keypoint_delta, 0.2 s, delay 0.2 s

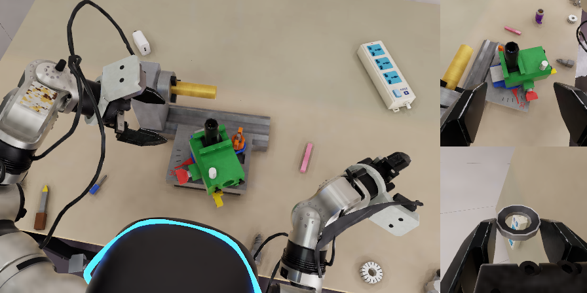R 300 569 257, 78 38 49, -33 92 -20, 44. L -95 485 300, 78 62 8, 12 -2 -99, 70. Camera 710, 0 89 46, 100 0 0

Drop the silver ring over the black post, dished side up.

R452508487459429537511349556 L500500500501500495500501504
